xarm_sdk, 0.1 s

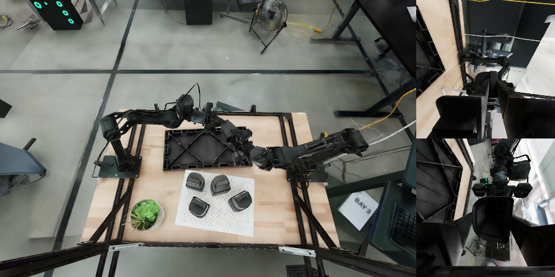R 87 -82 254, 74 64 -22, 24 5 97, 61. L 147 -42 268, -22 -97 -4, 8 -5 100, 11. Camera -257 21 941, 43 1 -90, 2 -100 0
right.set_servo_cartesian([87.5, -82.1, 253.9, 102.7, -6.5, 129.5])
right.set_gripper_position(652)
left.set_servo_cartesian([146.6, -41.6, 267.7, 92.1, 4.9, -12.6])
left.set_gripper_position(117)

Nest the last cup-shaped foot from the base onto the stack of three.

right.set_servo_cartesian([86.5, -81.3, 254.4, 102.5, -6.7, 129.5])
right.set_gripper_position(850)
left.set_servo_cartesian([146.4, -42.5, 268.2, 92.0, 4.8, -12.6])
left.set_gripper_position(0)
